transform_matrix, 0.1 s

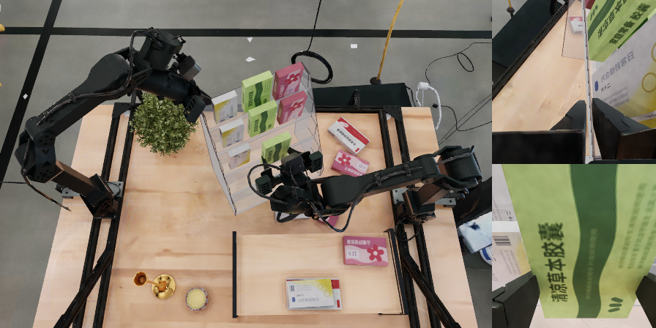R 95 -47 223, 85 43 -31, 45 -89 0, 65. L 195 126 323, 15 -71 -69, -86 -44 27, 3. Camera -291 17 1058, 39 2 -92, 2 -100 -1
right matrix: 0.280 0.452 0.847 0.095 0.136 -0.892 0.430 -0.047 0.950 -0.005 -0.311 0.223; gripper: 0.065
left matrix: 0.495 -0.857 0.145 0.195 -0.551 -0.439 -0.710 0.126 0.672 0.271 -0.689 0.323; gripper: 0.003

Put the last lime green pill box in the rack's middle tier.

right matrix: 0.278 0.450 0.849 0.100 0.135 -0.893 0.429 -0.045 0.951 -0.005 -0.309 0.224; gripper: 0.058
left matrix: 0.494 -0.857 0.146 0.196 -0.553 -0.439 -0.709 0.126 0.671 0.270 -0.690 0.323; gripper: 0.000
